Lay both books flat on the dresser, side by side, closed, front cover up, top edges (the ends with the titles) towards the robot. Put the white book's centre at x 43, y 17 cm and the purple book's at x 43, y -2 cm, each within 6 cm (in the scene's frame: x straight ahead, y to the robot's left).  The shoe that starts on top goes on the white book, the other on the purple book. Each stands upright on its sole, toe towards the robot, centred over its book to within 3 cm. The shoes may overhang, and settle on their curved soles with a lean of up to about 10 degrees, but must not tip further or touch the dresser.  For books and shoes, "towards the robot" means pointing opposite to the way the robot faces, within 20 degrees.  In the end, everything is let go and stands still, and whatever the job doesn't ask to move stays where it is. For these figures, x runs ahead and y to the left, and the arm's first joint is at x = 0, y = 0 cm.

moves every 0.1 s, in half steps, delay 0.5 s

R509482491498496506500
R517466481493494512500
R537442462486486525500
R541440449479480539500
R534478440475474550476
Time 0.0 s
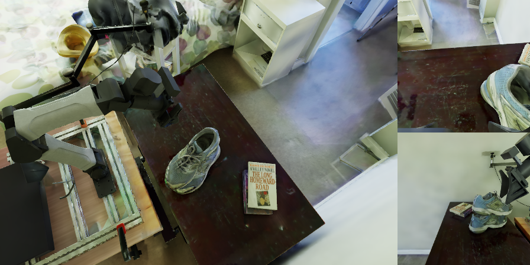C564 R478675356565569533544501410073

R514518439472470558476
R483550451476470561479
R470556464480474555500
R459546479487482541494
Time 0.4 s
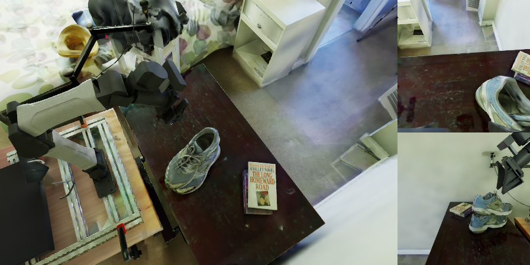C564 R486663353564570532545500411073

R459532489494488530500
R466522494497492520500
R480518497499494514500
R488516497499496510500
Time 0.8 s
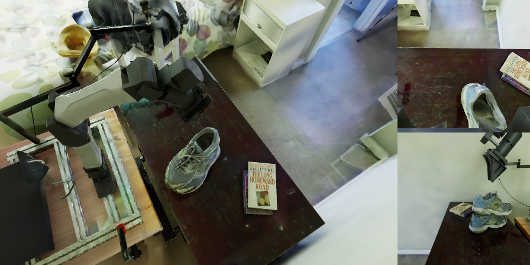C564 R497658344549582529553498415042

R490514499499498510500
R492514497499498508500
R496512500500500506500
R500510500
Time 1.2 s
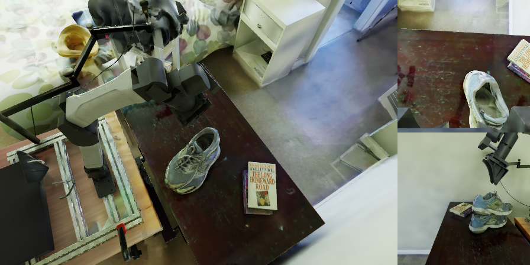C564 R493661343538588528557501418041

R502508500
R500508500
R500506500
hold
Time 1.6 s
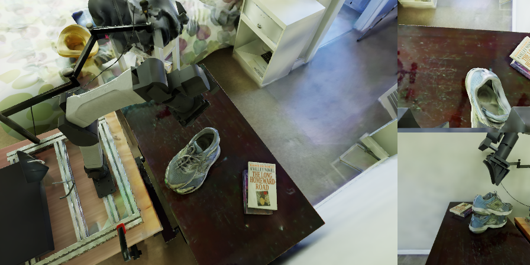C564 R492662342536589529558503419041

hold
hold
hold
hold
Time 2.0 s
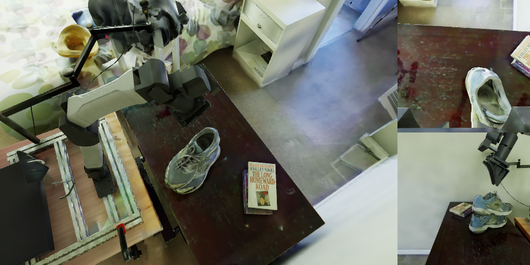C564 R492663342535589529558503419041

hold
hold
R516516501500498498500
R532532500500496498500
R550556501500492494500
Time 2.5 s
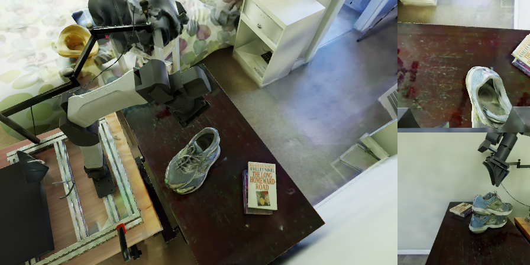C564 R491663342534590529558504419041

R568570503501490490500
R562580506501490490500
R554576508503492488500
R540570509503494486500
R532562506503496486500
R528536506503498482500
